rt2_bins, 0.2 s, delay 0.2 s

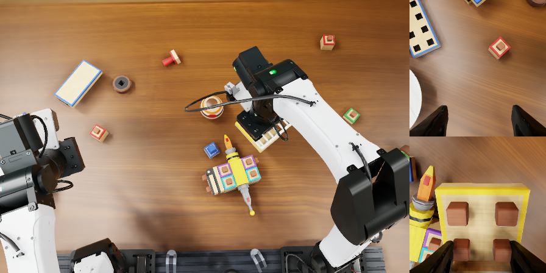R 310 -102 117, 2 -3 -100, 62 -79 4, 45. L 232 327 194, 48 13 -87, 28 -96 1, 51. Camera 33 30 903, 31 0 -95, -2 -100 0

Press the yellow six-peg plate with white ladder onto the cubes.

0 120 130 129 127 129 157 162 128 128 128 128 128 128 116
